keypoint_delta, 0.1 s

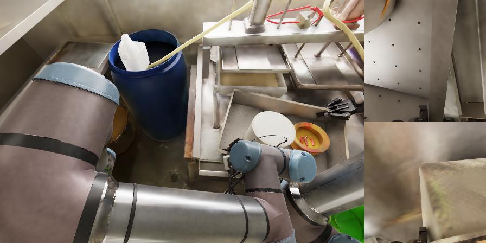R 610 634 396, -72 68 14, -36 -19 -91, 13. L 141 636 215, -39 82 41, -34 29 -90, 12. Camera 703, -6 86 51, 100 7 0

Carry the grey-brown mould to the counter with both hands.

R494496501495498488504502511 L495493499505498512497505490
